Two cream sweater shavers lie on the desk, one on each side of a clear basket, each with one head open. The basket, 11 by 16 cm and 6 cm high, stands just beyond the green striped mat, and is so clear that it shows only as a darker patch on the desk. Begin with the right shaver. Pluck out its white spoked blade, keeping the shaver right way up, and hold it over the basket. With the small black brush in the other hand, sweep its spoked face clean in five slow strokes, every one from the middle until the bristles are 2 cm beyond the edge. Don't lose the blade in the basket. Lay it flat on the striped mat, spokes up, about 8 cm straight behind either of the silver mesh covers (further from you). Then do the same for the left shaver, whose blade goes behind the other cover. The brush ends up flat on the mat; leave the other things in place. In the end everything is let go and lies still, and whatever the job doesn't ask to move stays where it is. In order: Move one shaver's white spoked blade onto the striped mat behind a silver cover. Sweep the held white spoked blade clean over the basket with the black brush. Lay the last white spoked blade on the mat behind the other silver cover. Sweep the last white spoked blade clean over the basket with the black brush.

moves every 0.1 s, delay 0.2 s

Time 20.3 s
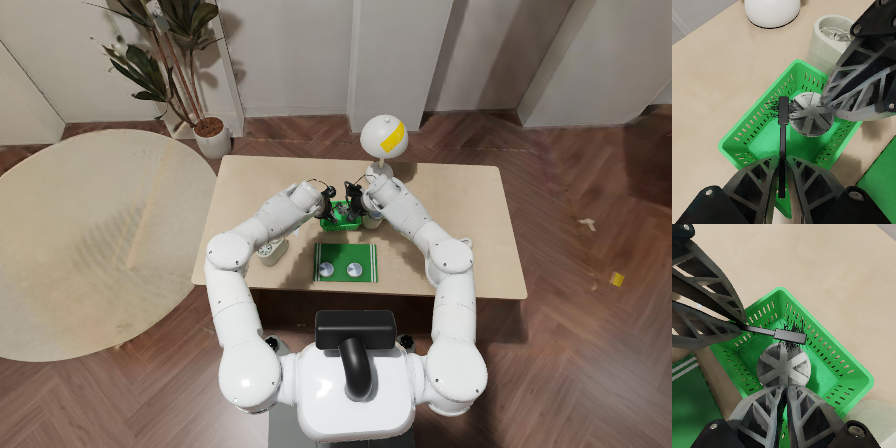C559 R515786439458586530557499582006e576712350 L500784438531586540568509428004e440702349

L489500510
L490500508
L492500507
L493500507
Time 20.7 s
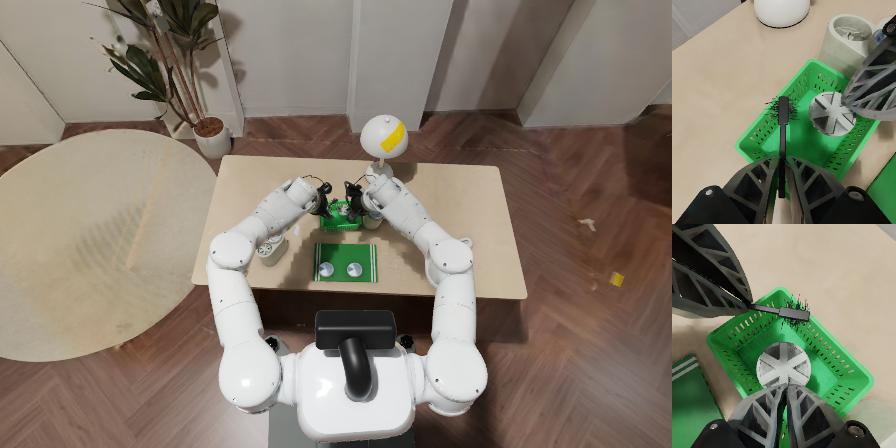C559 R515786439458586530557499582006e576712350 L496784441531586540569509428004e441702349

L496495504
L498491501
L500493500
L500498500
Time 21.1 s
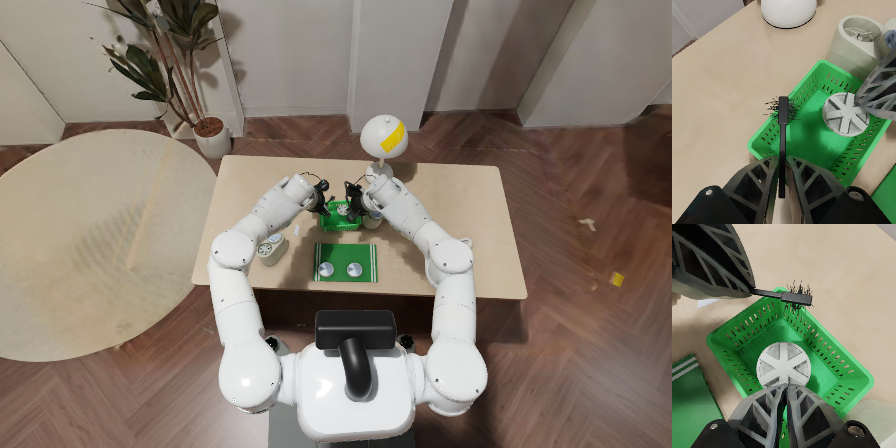C559 R515786439458586530557499582006e576712350 L494783443531586540569509428004e442702350

hold
hold
L499499493500497500497
L499498485500494500497
R502501495499497500495 L502498468500490499497
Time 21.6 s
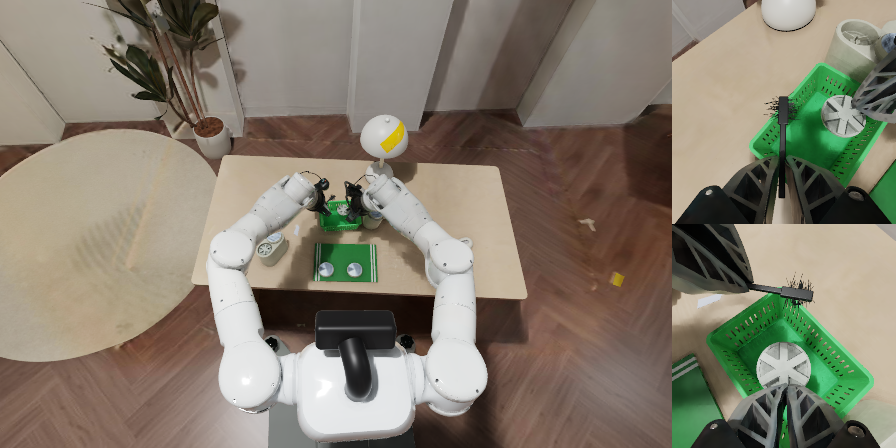C559 R515786439458586530557499582006e576712350 L494781443530586541569510429004e440701349

R503502490499495500495 L505498455499485497497
R510504478500490498495 L514505447498484496497
R513506467500485497495 L522510448499484497497
R515507462499483497495 L527515448499484497497
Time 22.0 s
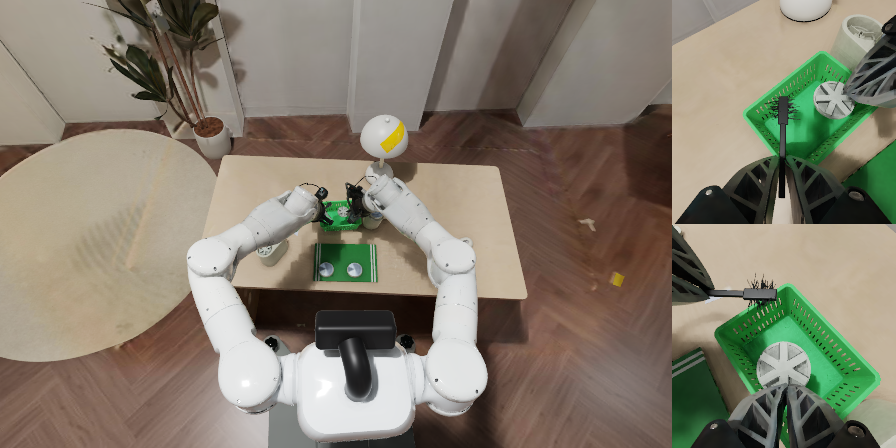C559 R516786435456586526552500585006e579712350 L493780431522586546582509444004e430703344

R514507461499482497495 L527516449499483497497
R514508461499482496495 L526517450499483497497
R514508462499482496495 L528517449499483497497
R510515472499482497495 L525521455498483497497e518532500
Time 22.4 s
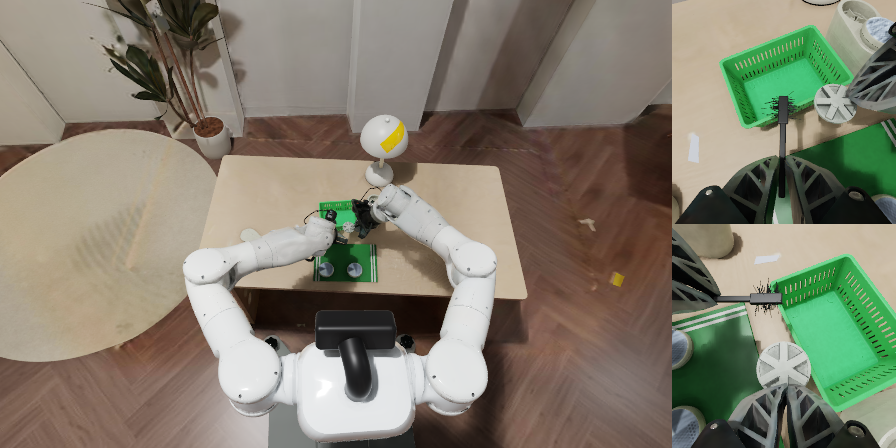C559 R521789420454588515530499595006e589709347 L501785412512585551595506468004e428711342

R508523483499482497495 L522524460498483497497e521533500
R505530492499485497495 L513532475499484497497
R503533497499487497495 L508538487499486498497
R502528499499493498495 L500536495499489499497
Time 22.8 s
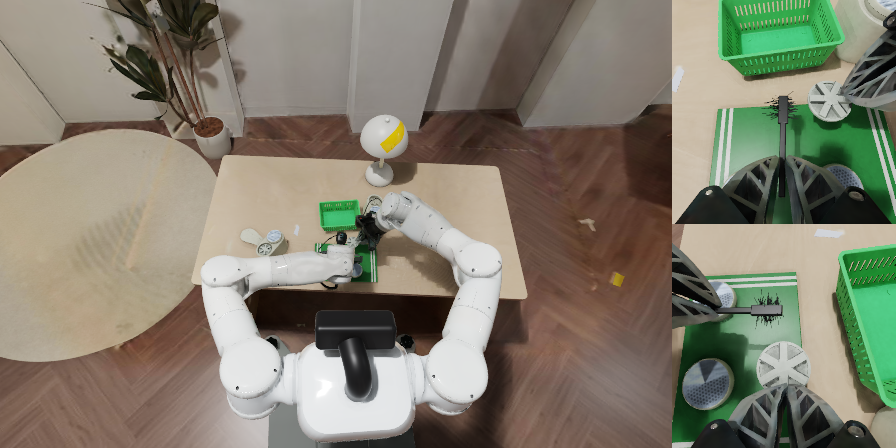C559 R525795411455589502504499600006e591709346 L510793396502585553600501494004e435722342

R502523500500497498495 L500530496499495500497
R503517499 L499520498
R501512499e497511498 L499515498
R501507500e499509498 L500509500
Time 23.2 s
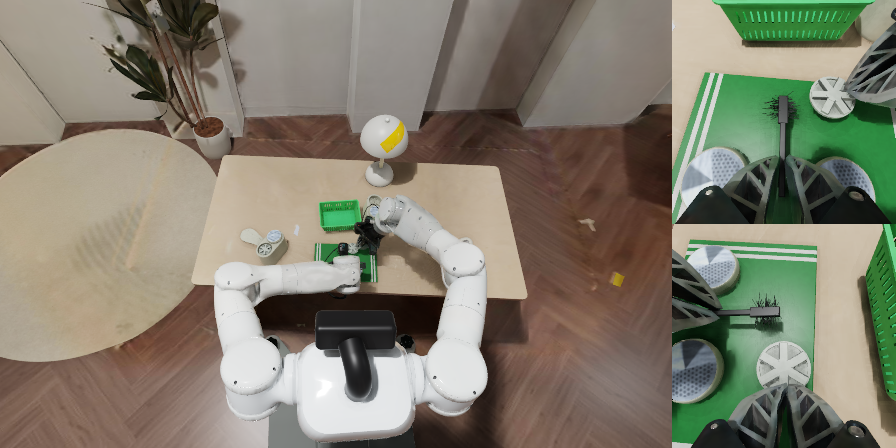C559 R525805410457590498494500600006e584713348 L511805394497585552600500506004e440729342

R498504499 L500507499e503496503
R499503499 L500503499e502495503
hold
hold
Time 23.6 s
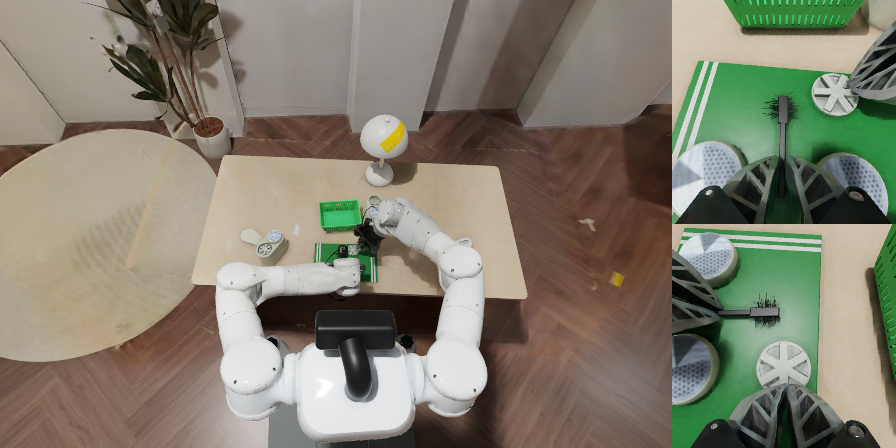C559 R525807410458591497493500600006e584716347 L511808394497586552600500506004e441729342

hold
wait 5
R500500500500500500514 L500500500500499500514
R500500500500500500508 L500500500500499500510
R501500500500500500505 L500500500500500500506
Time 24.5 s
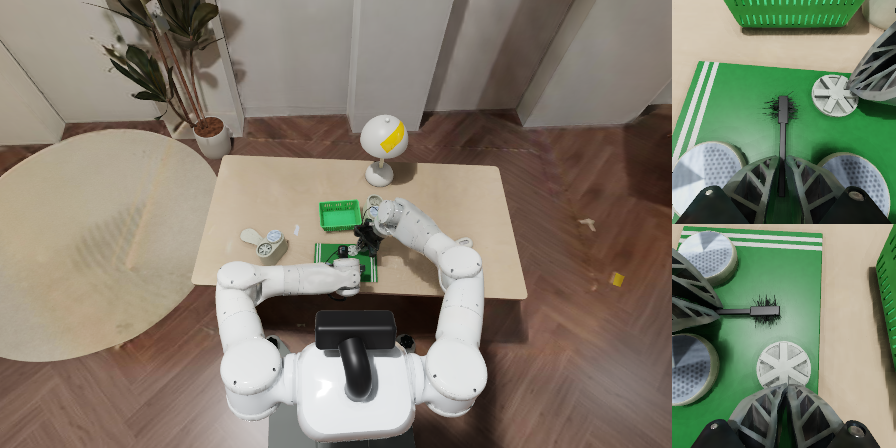C559 R525807410458591497493500600007e584716347 L511808394497585552600500506005e441729342

hold
hold
hold
hold
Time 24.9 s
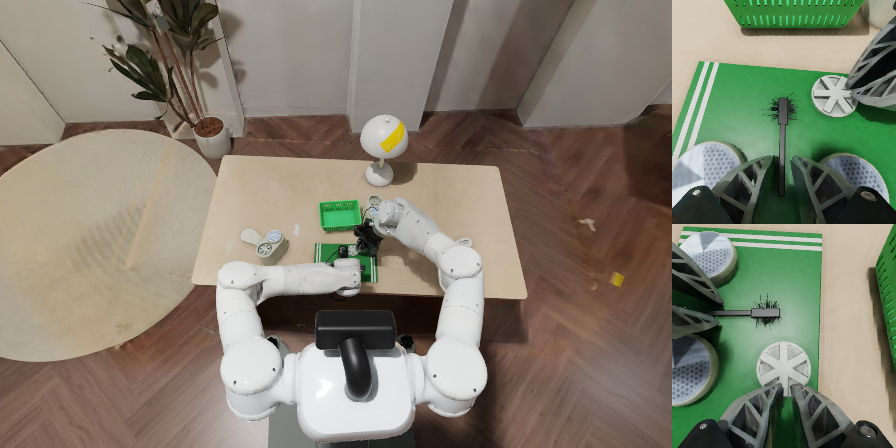C559 R525807410458591498493500600014e584716347 L511808394497585552600500506013e441728342

L500498500
L500496500
R500496500 L498488500
R500492500 L497480501
R498485499500504501500 L488472503499501498500
R497481498501507502500 L479468502498502497500
R493485494503514504500 L468463504499501497500
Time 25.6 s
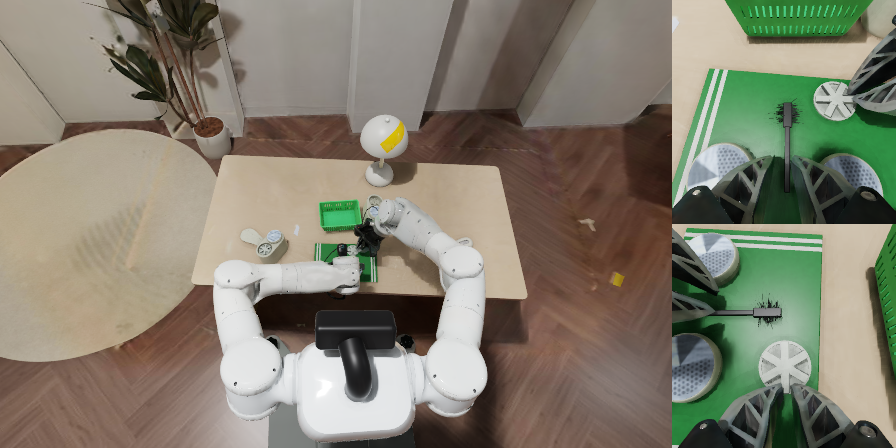C559 R526806410458591498495500600014e586715347 L509803393497586551600500506013e438726342

R489491490504522505500 L465462503498502497500e460471487
R487496482504525506500 L460466504498502497500e458472481
R486497480504526506500 L457470505499502497500
R486498480504526506500 L453482503498502497500
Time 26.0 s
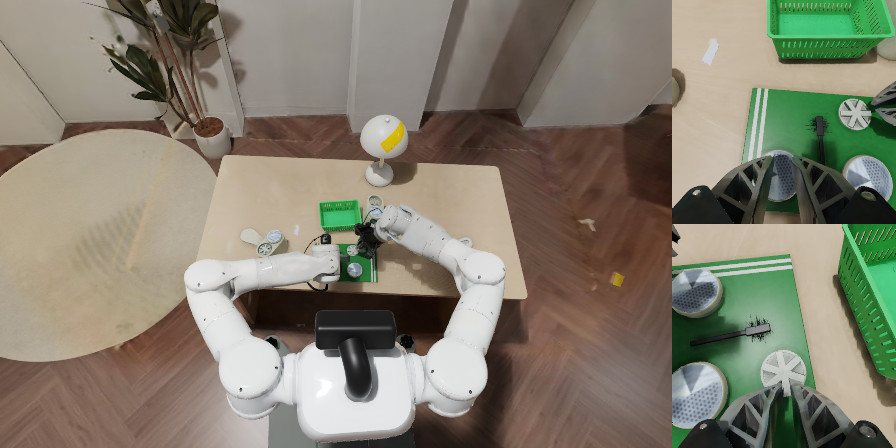C559 R524801409456588514521495598014e597716341 L496791394502588547600497503013e424717337

R485498481504526507500 L450489503498502496500
R485499480504527507500e506541470 L446495503498502497500
R486500480503527507500e499542471 L445497503498502497500
R486500479503527507500 L446498503497501497500
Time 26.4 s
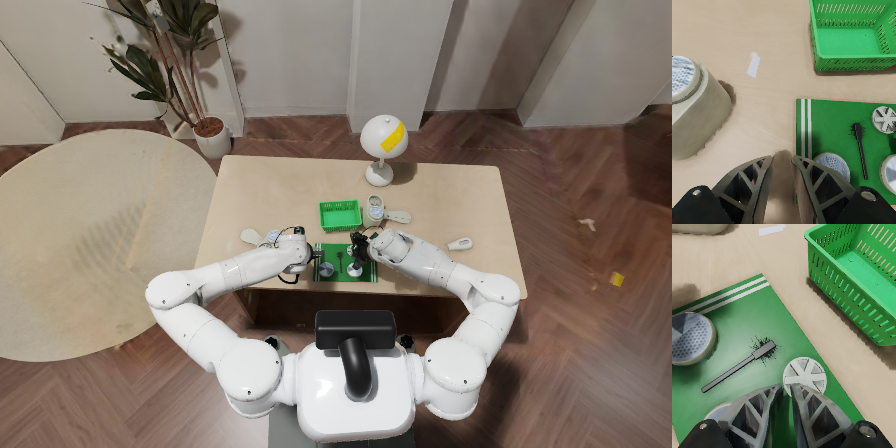C559 R520800403460583539559491580014e605726331 L477785394508590544600492499013e409710325

R486499481504527507500 L444498504497501498500
R484500480504527507500 L448497505498501498500e485497470
R485501481503528507500 L450498504498500498500e489498474
R485501481503526507500 L466499502
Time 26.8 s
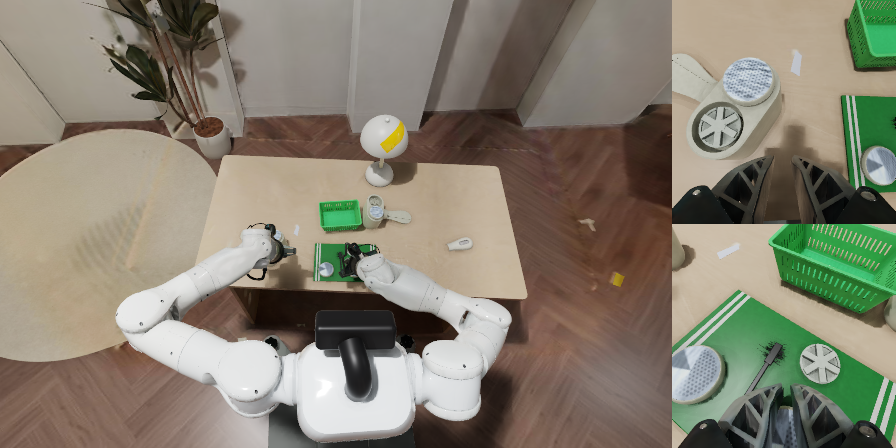C559 R517800398474577559587492549014e601742320 L456784395513591539599488495013e400706312

R487500482503525507500 L477499502499500499500
R490501486502518505500 L492499501
R492501491501512503500 L495499502
R497501497501506501500
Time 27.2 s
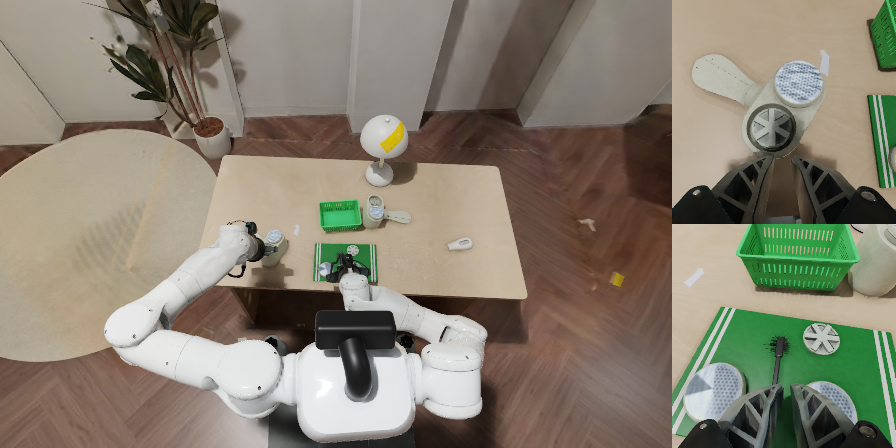C559 R512799391492571570599498514014e590754314 L444784395516592537599485494013e397705306

R497500498e495505495
Re498503496
hold
hold
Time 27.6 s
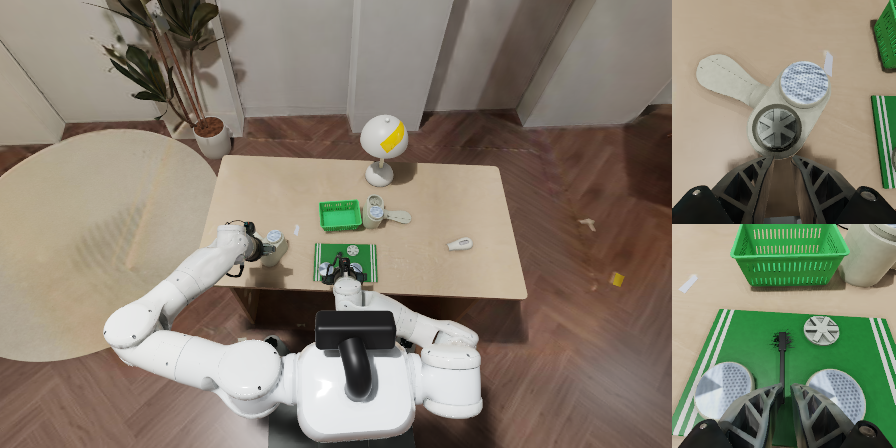C559 R512800390496570571600499506014e585757312 L443784395516592537599485495013e397705305

hold
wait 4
R500503502 L500503502500499500500
R499505504 L500506504
R500510507 L499512507500498500500
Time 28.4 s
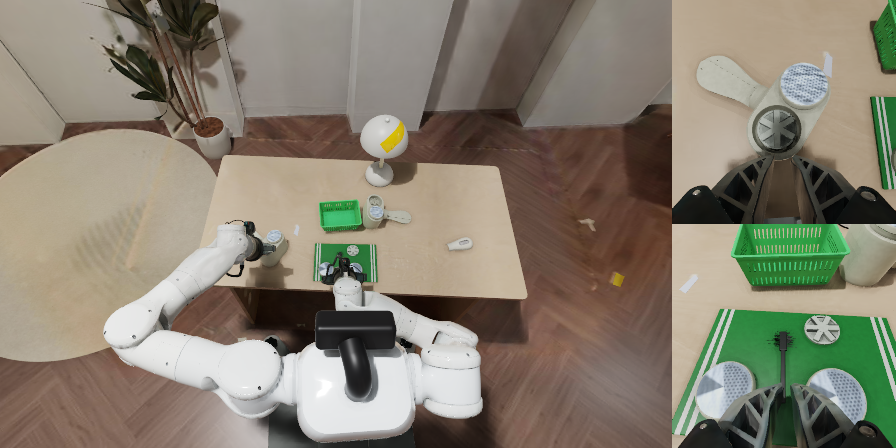C559 R511800390496570571600500506014e585758312 L443784396516591537599485495013e397705306

R500511508 L499514508499497500500
R501511507 L499515505499497501500
R500506504 L499510502
R500506503e496504496 L500509500
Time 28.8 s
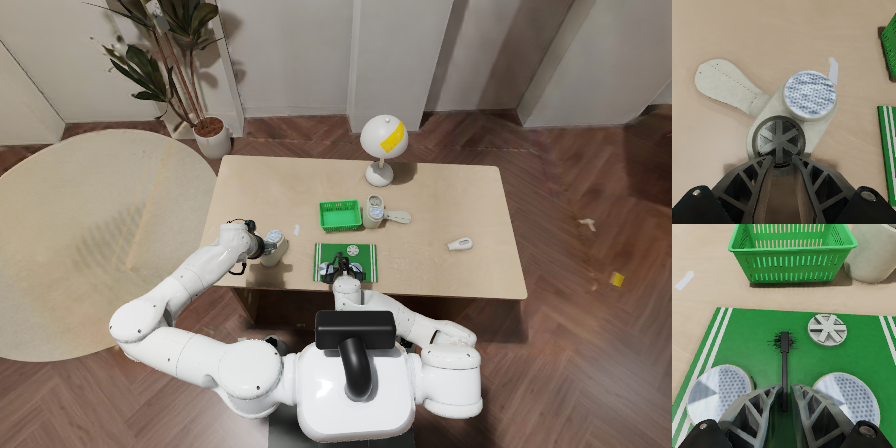C559 R511803392495570571600500506014e584758312 L443787399514591538599485498013e398706308

R500506503e496504495 L500509501
R502509502 L500510501499499500500
R502506502 L499508499
R501506500 L500508498
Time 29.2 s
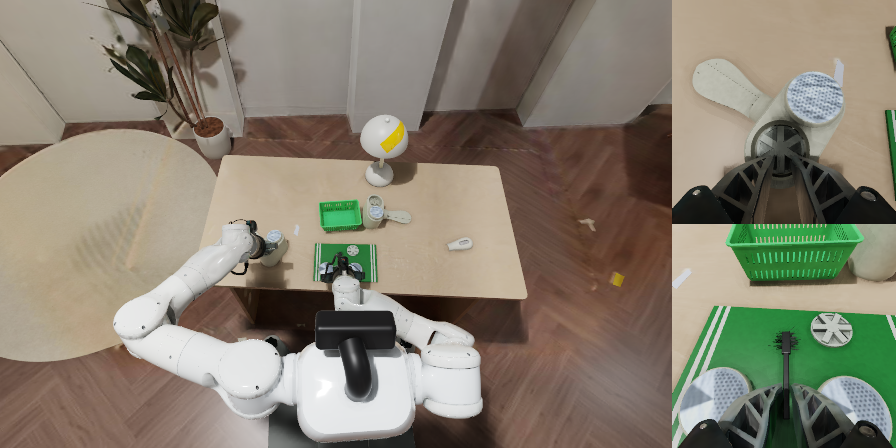C559 R510805394495570571600500507014e583759311 L443790401513591539599486499013e399708310

R500506500 L501509497
R500506499 L501507497
R501504499 L500505498
R500503499 L500505498
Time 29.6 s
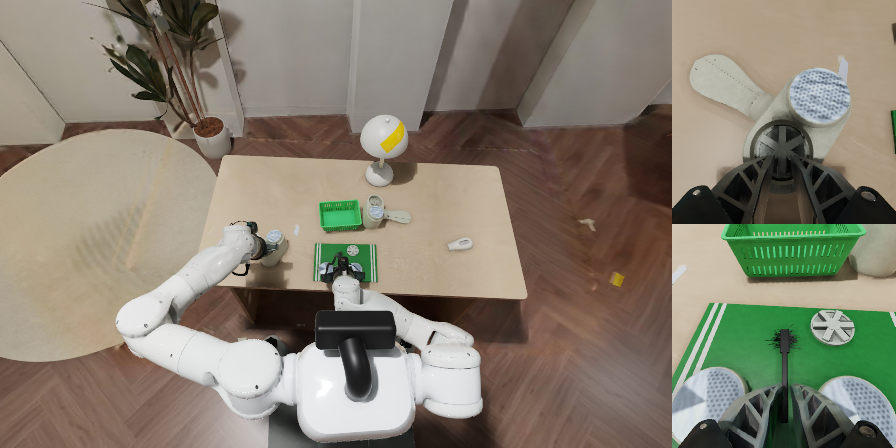C559 R511807394496570571600500506014e583759311 L444792401513591539599486500013e399708311

R501503499 L500504498
R501503499 L500503498
R501502499 L500502498
L500502498
